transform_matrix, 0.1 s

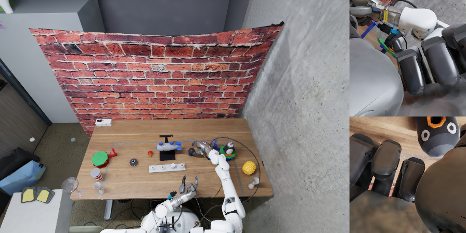R 667 -198 56, 5 34 -94, -99 13 -1, 71, tips -76 -123 230, -71 -211 230, -30 -140 134, -6 -137 140, 10 -146 127. L 404 -144 153, 96 -9 27, -14 -97 19, 58, tips -66 137 220, -66 208 220, -28 153 120, -7 157 116, 12 162 110. Camera -71 -41 1339, 65 0 -76, -2 -100 -1
right matrix: -0.116 -0.992 0.052 0.667 -0.931 0.127 0.342 -0.198 -0.345 -0.009 -0.938 0.056; gripper: 0.071; thumb: -0.076 -0.123 0.230; index: -0.071 -0.211 0.230; middle: -0.030 -0.140 0.134; ring: -0.006 -0.137 0.140; little: 0.010 -0.146 0.127
left matrix: -0.244 -0.143 0.959 0.404 0.222 -0.971 -0.088 -0.144 0.944 0.191 0.269 0.153; gripper: 0.058; thumb: -0.066 0.137 0.220; index: -0.066 0.208 0.220; middle: -0.028 0.153 0.120; ring: -0.007 0.157 0.116; little: 0.012 0.162 0.110

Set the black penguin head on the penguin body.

right matrix: -0.128 -0.991 0.045 0.663 -0.931 0.135 0.340 -0.191 -0.343 0.002 -0.939 0.041; gripper: 0.075; thumb: -0.076 -0.124 0.230; middle: -0.030 -0.139 0.134
left matrix: -0.244 -0.143 0.959 0.404 0.221 -0.971 -0.088 -0.144 0.944 0.190 0.269 0.153; gripper: 0.060; index: -0.066 0.207 0.220
